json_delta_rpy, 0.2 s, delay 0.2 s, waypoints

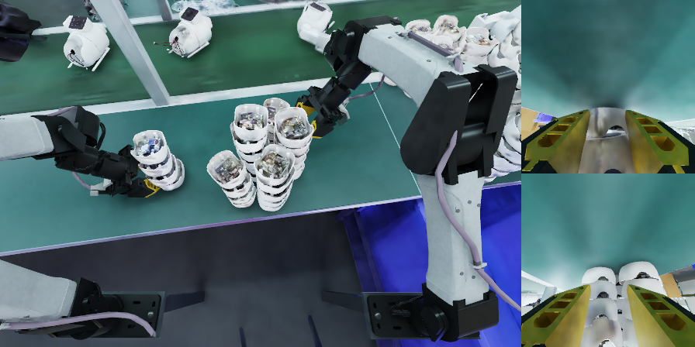R 424 -105 65, -25 52 -82, -92 -40 2, 45. L 296 277 21, 11 -52 -84, 98 21 0, 45. Camera 55 3 549, 43 1 -90, 0 -100 -1

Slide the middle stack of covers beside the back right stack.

{"right": {"position": {"x": -0.7, "y": -0.1, "z": -0.1}, "rotation": {"roll": -0.1, "pitch": 0.2, "yaw": 0.0}, "grip": 0.47}, "left": {"position": {"x": 11.0, "y": -43.7, "z": -0.6}, "rotation": {"roll": -2.2, "pitch": 0.1, "yaw": 2.1}}}
